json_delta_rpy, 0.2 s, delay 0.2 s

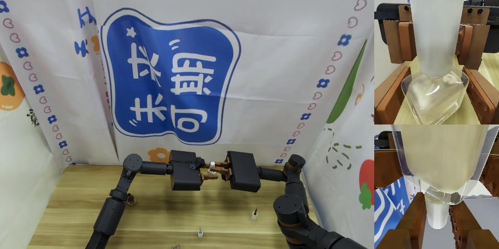R 560 -86 187, -2 97 26, -100 -2 -1, 15. L 561 -85 158, 11 -96 -26, -99 -12 0, 37. Camera 12 -12 887, 74 2 -68, 0 -100 -2

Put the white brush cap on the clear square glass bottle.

{"right": {"position": {"x": 0.4, "y": -0.6, "z": -0.2}, "rotation": {"roll": -1.5, "pitch": 0.0, "yaw": -0.1}, "grip": 0.42}, "left": {"grip": 0.00}}
